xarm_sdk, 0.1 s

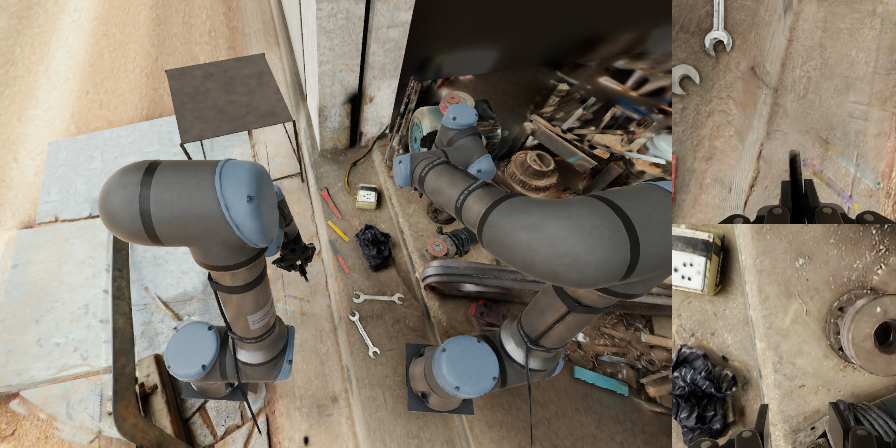R 518 -277 190, 0 0 -100, 12 -99 0, 45. L 299 102 39, -29 -26 -92, -46 88 -10, 12. Camera -121 -10 1073, 50 1 -87, 5 -100 2
right.set_servo_cartesian([518.4, -277.0, 190.1, -179.8, 0.2, 6.9])
right.set_gripper_position(432)
left.set_servo_cartesian([298.7, 102.3, 39.4, -173.9, -22.1, -154.5])
left.set_gripper_position(121)

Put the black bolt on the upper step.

right.set_servo_cartesian([518.5, -276.9, 190.0, -179.8, 0.2, 6.9])
right.set_gripper_position(429)
left.set_servo_cartesian([276.6, 1.2, 20.1, -172.2, -28.9, -148.7])
left.set_gripper_position(0)
